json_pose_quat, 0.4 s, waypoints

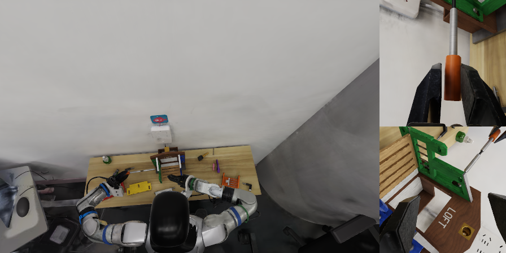R 233 15 209, 36 78 -51, -12 58 81, 64. L 254 255 181, 70 -62 -36, -50 -7 -86, 15. Camera 30 -40 1205, 43 -2 -90, -1 -100 2
{"right": {"position": [0.233, 0.015, 0.209], "rotation": [0.189, 0.033, 0.868, 0.458], "gripper": 0.064}, "left": {"position": [0.254, 0.255, 0.181], "rotation": [0.126, -0.479, 0.670, -0.553], "gripper": 0.015}}

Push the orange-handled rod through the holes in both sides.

{"right": {"position": [0.233, 0.015, 0.208], "gripper": 0.065}, "left": {"position": [0.256, 0.246, 0.182], "rotation": [0.127, -0.479, 0.670, -0.553], "gripper": 0.000}}
